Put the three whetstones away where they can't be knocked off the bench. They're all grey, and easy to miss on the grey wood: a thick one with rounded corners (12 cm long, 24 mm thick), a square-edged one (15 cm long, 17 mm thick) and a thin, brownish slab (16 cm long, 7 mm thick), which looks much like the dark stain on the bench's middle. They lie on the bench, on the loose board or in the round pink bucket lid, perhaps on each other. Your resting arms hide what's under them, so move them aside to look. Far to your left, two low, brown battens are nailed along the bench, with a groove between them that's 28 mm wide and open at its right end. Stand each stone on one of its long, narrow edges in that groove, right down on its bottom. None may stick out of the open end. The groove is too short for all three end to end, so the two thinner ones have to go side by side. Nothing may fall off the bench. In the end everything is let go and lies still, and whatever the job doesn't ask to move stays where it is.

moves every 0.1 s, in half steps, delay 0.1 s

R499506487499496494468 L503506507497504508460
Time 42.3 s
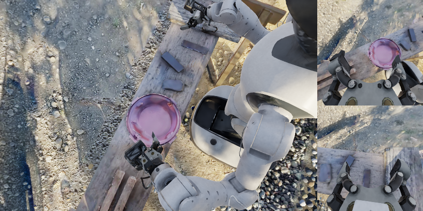C580 R534731408422558523530501596121e647730365 L485696242447560560577504564121e582705199

R499512474499490487468 L505514515496508515460
R495524441498478472479 L514530535493516532460e555524525
R492536416499470459495 L520542548489522547467e572544553
R488536391499468459500 L531558558487526552479
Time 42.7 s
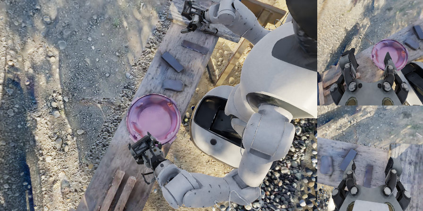C580 R533737398433573512516499599090e642729371 L486701247440551562579528554066e589709203

R488538382498470461500 L529558564488528556490
R488540373498478466500e451448658 L533564568485532559500
R494542386504482470500e436424677 L541574576479538569500e582462478
R502544398510490478500 L552586590476546577500e567448458
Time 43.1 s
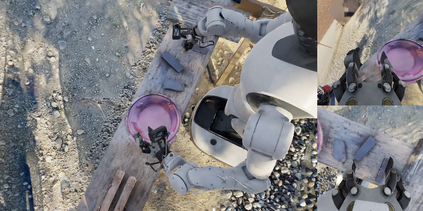C580 R530744374450587499503503600090e632725384 L487707254433536565572553545056e600712209

R498536395508498488500 L566600602469554587500e546446452
R500534375503506497500 L578608614463562592500e520458458
R499532373503510501500 L589614618462564590500e493478470
R501536372501508502500 L583610605467556577500e472498486
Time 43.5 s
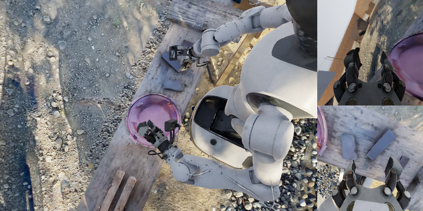C580 R530752352457590504506499600090e619718393 L490717266435513575544587523056e605707204

R498538384501508502500 L559592581475542562500
R502544409 L527556554486526542500
R503546430500502500500 L513536538491518533500
R502538462e525532440 L507524525495512522500
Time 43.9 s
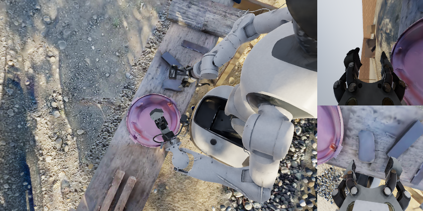C580 R530761331455589507512499599090e612721381 L499733281455502589503600500056e599709204

R504528476e536532444 L506518517495508513500
R507516486 L502508510497504508500
R504508494 L502502504
hold
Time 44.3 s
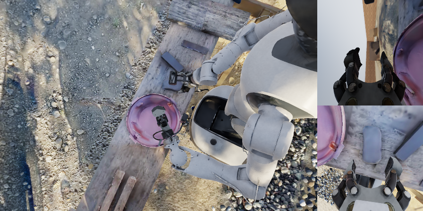C580 R531764328456589507512499599090e615725374 L500736283458501591497600498056e597710205

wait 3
R501504502
R499508503
R498510505e526514475
R499512507e532516468
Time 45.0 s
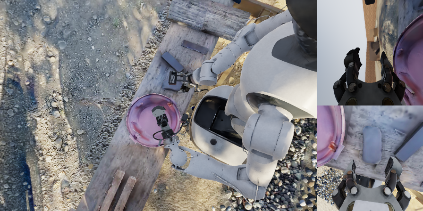C580 R530765329455589507511498599090e617725373 L500736283458501591497600498056e597710205

R504516498
R502516499
R500512500
R502512499e524510471
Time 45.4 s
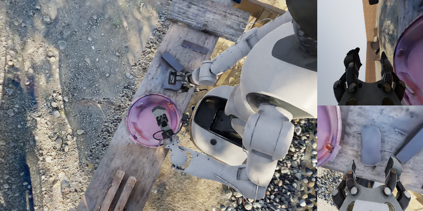C580 R530768329456589507512499599090e621727369 L500736283458501591497600498056e597710205

R502514499e528512465
R505516496
R502514499
R500514500
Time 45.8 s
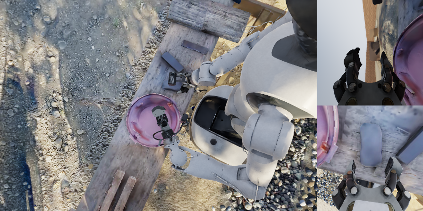C580 R530770329456589507512499599090e624729365 L500736283458501591497600498056e597710205

R502514499e517506479
R503514501e520506476
R504514498
R502514499
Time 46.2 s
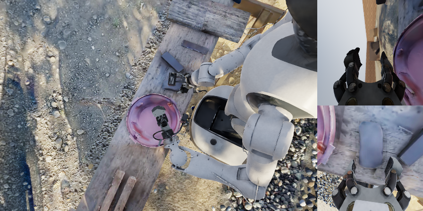C580 R530773329456589507512499599090e626729362 L500736283458501591497600498056e597710205

R500512500
R500512500
R500508500e509502487
Re508502488
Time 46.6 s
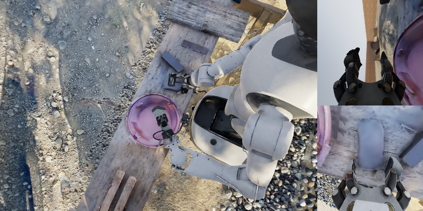C580 R530775329456589507512498599090e626729361 L500736283458501591497600498056e597710205

hold
hold
hold
R500496500500500500460
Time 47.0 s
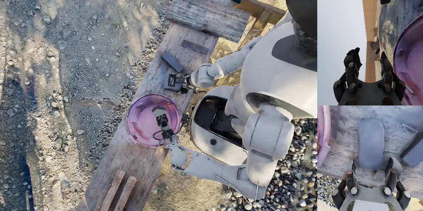C580 R530775329456590507512499599090e627730360 L500736283458501591497600498056e597710205

R500492500500500500460
R500492500500500500460
R498494501500500500460
R498494501499500503460
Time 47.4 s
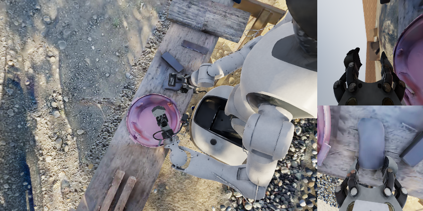C580 R531775329456590507512499599070e627730360 L500736283458501591497600498056e597710205

R498494501499500503460
R496496502
R496496500
R496494500
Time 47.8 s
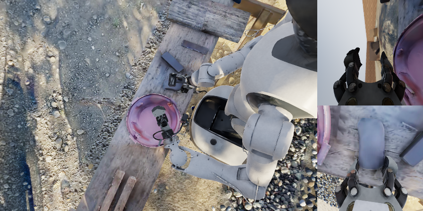C580 R531775329456590506512499599070e627730360 L500736283458501591497600498056e597710205

R496494500
R496494500
R496494500
R496494500
R496496500
R496496502
R498496501
R498496501
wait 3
R495482504502496499490
R491466509500492500490
R478426528501472502490
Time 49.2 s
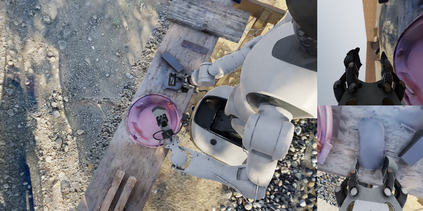C580 R531772329456590505510499599070e626729362 L500736283458501591497600498056e597710205

R472402546500456500490
R459404569501442506490 L507502515
R458422576501432506490 L516502530
R463438587503432503490 L540504568
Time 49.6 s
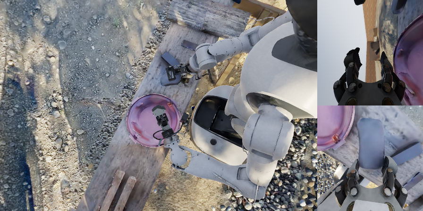C580 R524755337459590484465501594070e619725377 L501736285458501591496600497056e598711207

R461438588503432503490 L557508597
R462442585503434503490e444426605 L568508621
R463444583501436502490e440414600 L564508627e507514525
R467452577505446502490 L555508629e486516522
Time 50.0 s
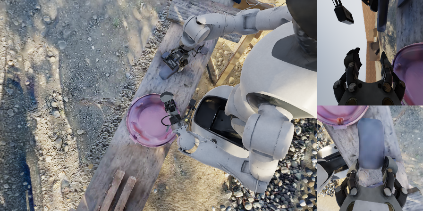C580 R519745348469589466427501568070e611716392 L510738303457502590497600497056e602714212

R472460563503458501490 L550508629
R483474534500472500490e470444540 L533508610
R487484526500486500490e480450538 L517508591e457522526
R495494518502494499490 L505506559e446510503
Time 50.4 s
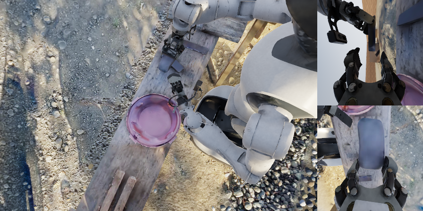C580 R514738357479589460410499544070e603703402 L518740328457500590497600498056e599718219

R496498511 L508506541
Re498482514 L502506519
Re500484513 L499504507e486500498
R500498504 Le489498494
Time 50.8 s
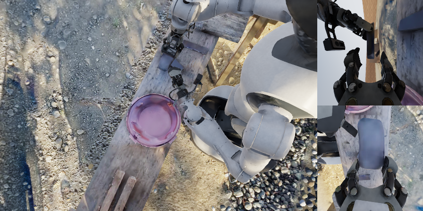C580 R513738358480589460410499544070e602700405 L519740333458501591497600498056e594719219

hold
hold
hold
L496500511
L489500520
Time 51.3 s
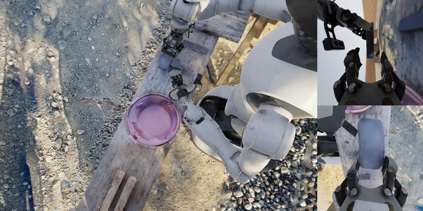C580 R513738358480589460410499544070e602699405 L519741334458501591497600498056e591719219

L484496536502500499500e451506509
L480496547e438506513
L485496544
L488496536502502499500
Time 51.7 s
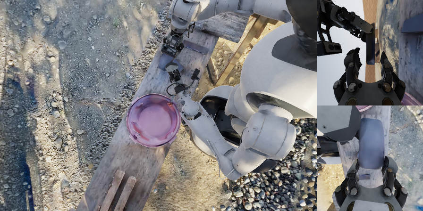C580 R513738358480589460410499544070e602699405 L515740341458500591497600498056e583720221

L491498524e460500505
L494500516e457494493
L499502507498502501460
L502500504500500500460
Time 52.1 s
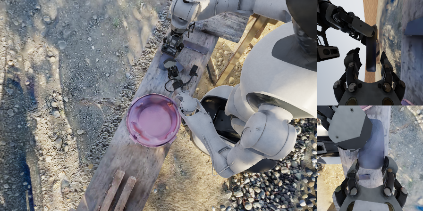C580 R513738358480589460410499544070e602699405 L514740345458500591498600499050e578721223

L500500500500500500460
L500498500500500500474
L501498502500500500474
L501498502500500500474
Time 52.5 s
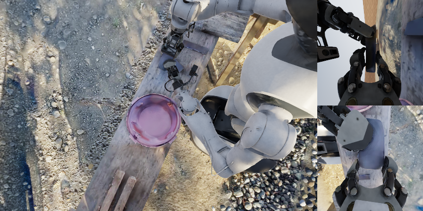C580 R513738358480589460410499544070e602699405 L514740345458500591498600499026e577720223

L500498500
L500498500
L501498502
L501498502
R500500500500500500524
R500498500500500500524
R500498500500500500520e500484513
R502500499500500500505e499484512 L500496500e486496493
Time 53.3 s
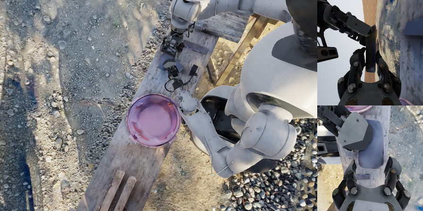C580 R513737358479589460410499545089e602698406 L514740345458501591498600499026e577720222

R503490507 L496496482e481488478
R505478506 L491494467
R505460511 L476492428509492496490
R506448513e498446534 L465490395516482491490
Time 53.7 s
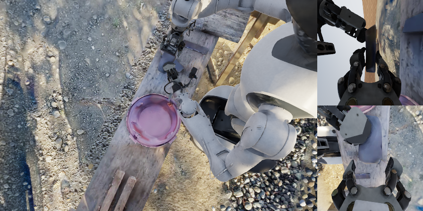C580 R514733359480589459410500544092e602694409 L512739338457498590500600502026e577718217

R503456512e498442534 L450494380523466478490e537474446
R501474517 L444490383534452469490e549484467
R503492507 L445488389538448467490
R503500503e500472513 L448490392540448466490
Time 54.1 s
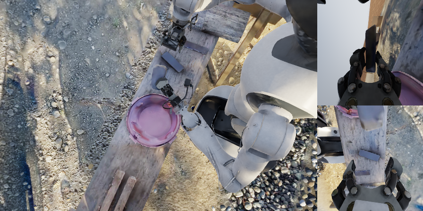C580 R514725360479589460411499545092e602687413 L502739314430492571515596525026e585714210

R510512508502490499473e502466519 L446486391540448466490
R515516519504480500473 L445486389540448466490
R530530532506462499482 L446484386539448469490
R544540539504446500500 L448486385540446471490
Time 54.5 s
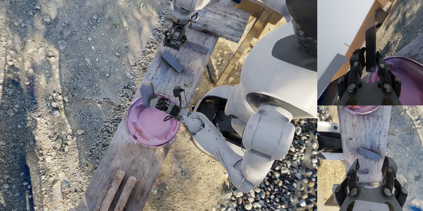C580 R517728362485590458404497528066e601679416 L491737293408497538521579558026e595715211

R556546569505442498500e461216507 L446490382540446473490
R538532553510460498500e452248487 L468492429525468487490
R553538577513442499500e441270452 L468492425525468487490
R572548610516422497500e444320440 L457500396535454480490
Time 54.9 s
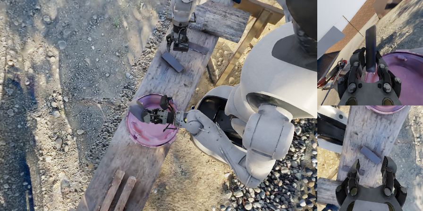C580 R521734359493588453400494503065e597661417 L484737276401508510513561578026e600717217

R591558628516406497500e452376443 L446496368540442477490
R611562636518390492500e452410443 L447498370541442479490
R628568640519378489500e452436443 L448498368539444484490
R641570640520368486500e454456446 L449504365537444485490
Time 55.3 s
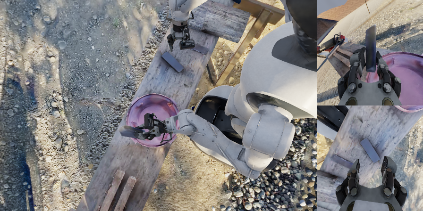C580 R525741367501590457406486468065e591648411 L474739251407528475486536592026e598721226

R648570637523364483500e459474453 L450510362537444485490
R639578626522376481500e463498462 L451512364536444488490
R613584602518396485500e469520470 L453514363533444490490e415516559
R559584552509448491500 L456518364532444488490e403508557
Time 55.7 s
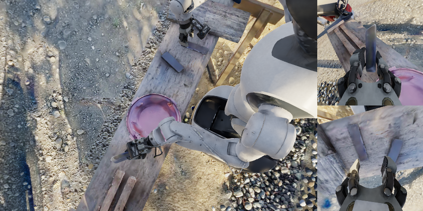C580 R545753384528593478448495415065e586645406 L466743227424546453456518588026e587724233

R526582513502480495500 L457520363534444487490
R511564506501492497500 L457518362533444490490
R510544502 L455516362531444490490
R503522503 L456522370530448489490e360444511
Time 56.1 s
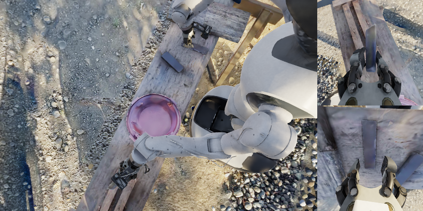C580 R550767388534593485463498407065e583653403 L456749197456567441423505563026e562720240

R503510501 L457528377528454489490e361426504
R503506501 L466538410522468494490
R503504503 L474544433512482497490
R503504503 L485540463505492498490
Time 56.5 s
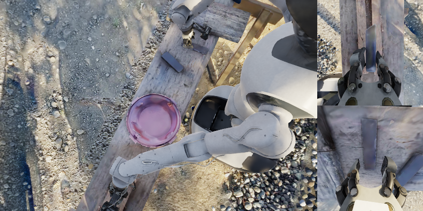C580 R550768388534593485463498407065e582654403 L449755179472577443411502545026e543710239

R503504503 L492526477
R503504503 L493508490e486490508
R503504503 L497500493e493496510
R503504501 L497496499
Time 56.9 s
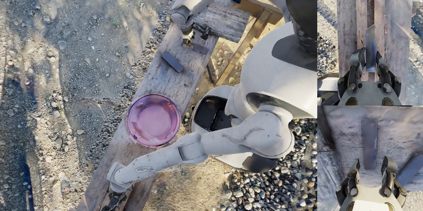C580 R550768388534593485463499407065e582654403 L448760175475578443410502543026e538706238

hold
hold
L498496496
L498496496
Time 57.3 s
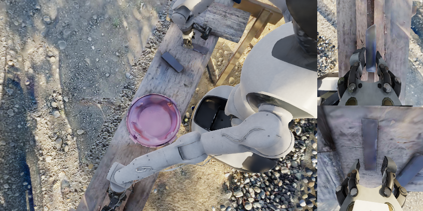C580 R551768388534593485463499407065e582654403 L448760176475579444410502543026e537706239

L498496496
L498496496
L498496496
L498498496
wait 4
L502504499
L504506498500498500490
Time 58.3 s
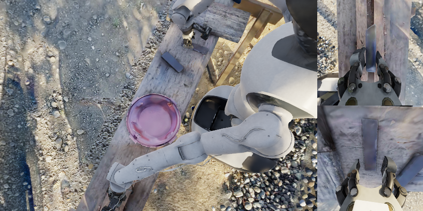C580 R551768388534593485463499407065e582654403 L447760175474578443410502543026e537706239

L506510499
L505512502
L503514503e493496514
L503516503e491494515
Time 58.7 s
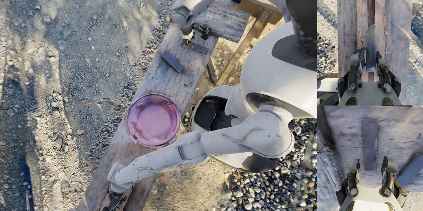C580 R551768388534593485463499407065e582654403 L448761174475578442409502542026e537706239

L501514506
L500510504
L499512503
L499514503
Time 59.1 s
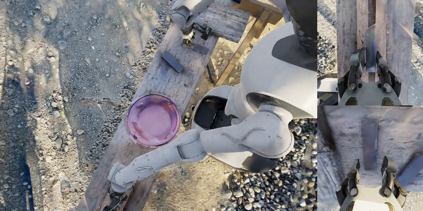C580 R551768388534593485463499407065e582654403 L448763174475578443409502542026e536705241

L501510502
L501508502
L500508500e492494510
L501512502e492492510
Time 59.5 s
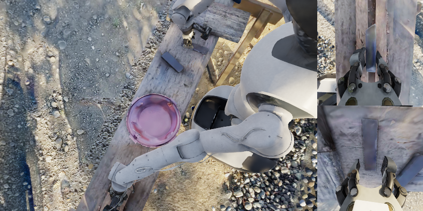C580 R551768388534593485463499407065e582654403 L448765174475578442409502542026e536705241

L501510506
L501512506
L500512504
L500514504
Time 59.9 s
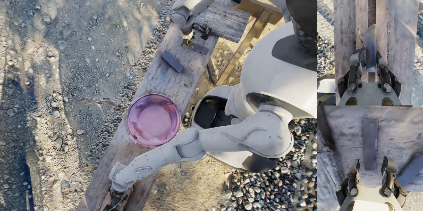C580 R551768388534593485463499407065e582654403 L448766175475578443409502542026e535704242

L498510501
L501508502
L502506505
L502506505
